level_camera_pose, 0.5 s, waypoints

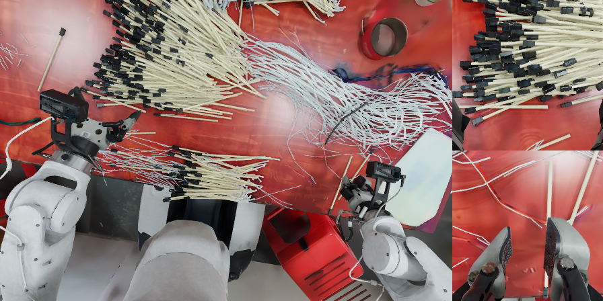R 362 640 -227, 8 94 34, 97 2 -26, 29. L -258 543 -2, 26 59 76, 94 0 -33, 120. Camera 722, 0 98 -21, 100 0 0
R590660193508594534597502474029 L436636250526559576594500467120

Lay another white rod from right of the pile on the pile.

R605670192519593532588499452030
